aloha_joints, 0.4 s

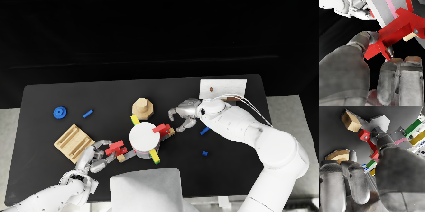R joints 115 -38 -54 81 -64 -6 19, 487 -134 105, -21 36 -91, -95 -30 9, 41, tips -58 -66 200, -54 -116 199, -30 -76 98, -10 -80 91, 9 -86 81. L joints 77 -72 -24 120 -39 -43 11, 384 130 165, 26 -91 -34, 89 36 -27, 19, tips -43 82 191, -43 110 191, -25 80 97, -5 82 92, 13 87 82. Camera 69 -34 1240, 41 -3 -91, -10 -99 -2
[1.348, -1.259, -0.413, 2.100, -0.687, -0.757, 0.186, 0.19, -0.043, 0.082, 0.191, -0.043, 0.110, 0.191, -0.025, 0.080, 0.097, -0.005, 0.082, 0.092, 0.013, 0.087, 0.082, 2.013, -0.666, -0.935, 1.421, -1.125, -0.096, 0.336, 0.43, -0.058, -0.066, 0.200, -0.054, -0.116, 0.199, -0.030, -0.076, 0.098, -0.010, -0.080, 0.091, 0.009, -0.086, 0.081]

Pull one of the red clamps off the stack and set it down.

[1.357, -1.275, -0.413, 2.110, -0.691, -0.750, 0.178, 0.00, -0.043, 0.082, 0.191, -0.043, 0.110, 0.191, -0.025, 0.080, 0.097, -0.005, 0.082, 0.092, 0.013, 0.087, 0.082, 2.047, -0.664, -0.940, 1.440, -1.131, -0.078, 0.321, 0.46, -0.058, -0.066, 0.200, -0.054, -0.116, 0.199, -0.030, -0.076, 0.098, -0.010, -0.080, 0.091, 0.009, -0.086, 0.081]
